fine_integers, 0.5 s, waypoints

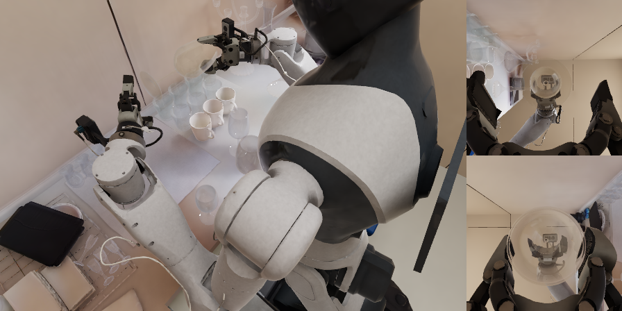R 461 -110 370, 72 69 0, 0 0 -100, 81. L 462 131 368, 70 -72 -1, 0 0 100, 113. Camera -59 395 815, 38 -48 -79, -79 -62 0
46083,-10971,36977,-14758,6285,-6293,8059,46223,13138,36831,14904,6064,6029,11346

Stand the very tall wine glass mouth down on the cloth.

46081,-10971,36983,-14772,6280,-6293,6078,46497,7791,37176,14924,6052,6022,11287
